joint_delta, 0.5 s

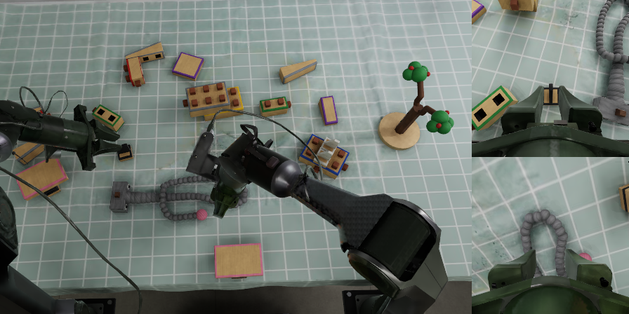R joints 48 107 -75 5 53 -25, 253 4 61, 6 16 -99, -94 35 0, 35. L joints 14 109 -68 -47 65 -65, 367 244 71, 16 -63 -76, -97 -24 0, 20. Camera 3 -12 856, 38 -1 -93, -3 -100 0

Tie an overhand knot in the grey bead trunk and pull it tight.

R524499514500488499499 L500500500500500500499
